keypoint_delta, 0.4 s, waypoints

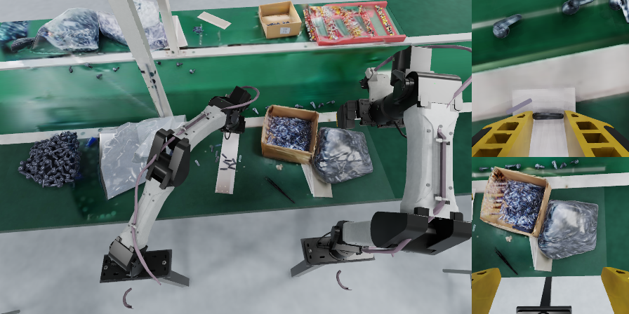R 318 562 421, -5 90 43, 100 3 5, 94. L -33 850 609, 4 91 42, 99 1 -11, 28. Camera 871, -2 87 49, 100 3 0

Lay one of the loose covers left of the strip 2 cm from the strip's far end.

R500500500500500500500499500 L500493500492498504512499502
